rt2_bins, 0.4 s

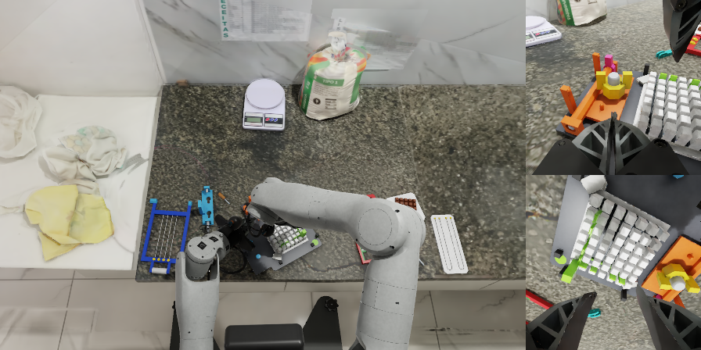R 458 -88 110, 21 -25 -95, 59 80 -8, 46. L 476 15 67, 64 -57 -51, -67 -74 -1, 0. Camera 8 12 1236, 47 -2 -88, -2 -100 2

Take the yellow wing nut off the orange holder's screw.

0 148 142 128 143 147 180 110 128 128 128 128 128 128 255
